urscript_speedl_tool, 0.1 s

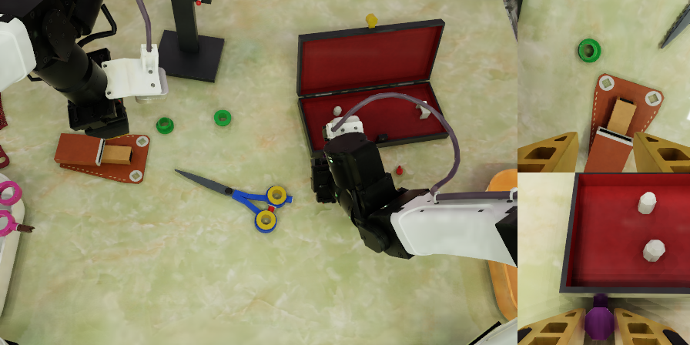R 147 694 343, -13 69 72, 98 0 18, 18. L -188 582 365, 17 97 17, 23 13 -96, 36. Camera 707, 3 91 42, 100 -4 0

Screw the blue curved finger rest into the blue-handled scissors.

speedl(in_tool([0.004, 0.001, 0.000, -0.05, 0.01, 0.02]), a=5) # right
rq_move(255) # right
speedl(in_tool([0.000, 0.000, 0.000, 0.00, 0.00, 0.00]), a=5) # left
rq_move(157) # left
